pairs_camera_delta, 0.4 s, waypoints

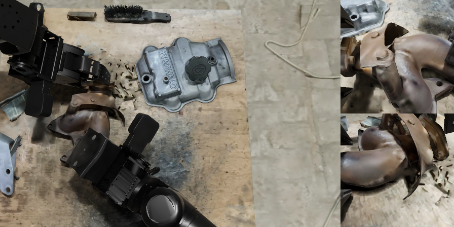R -187 84 938, -51 -20 83, 66 52 53, 63. L -182 -77 970, 48 28 83, -87 1 50, 87. Camera 972, 0 -28 -96

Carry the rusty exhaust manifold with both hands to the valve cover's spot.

R: position x=-9 y=-4 z=+15 rotation rx=+0.1 ry=+0.3 rz=-0.3 grip=-5 | L: position x=+9 y=+7 z=+16 rotation rx=-0.3 ry=-0.1 rz=+0.1 grip=-5
